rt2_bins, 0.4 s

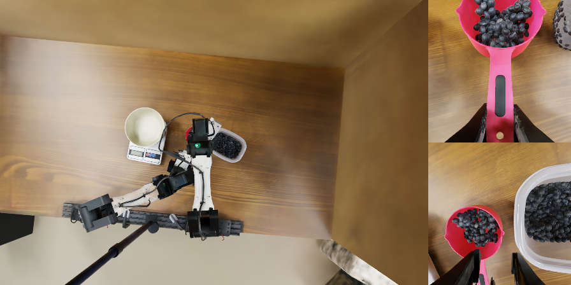R 370 -196 115, 22 1 -97, -42 -90 -11, 26. L 286 -124 39, 64 -17 -75, -28 -96 -2, 20. Camera 271 -250 1342, 7 1 -100, 10 -99 0

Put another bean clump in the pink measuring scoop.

0 120 108 130 124 123 133 180 128 128 128 128 128 128 255
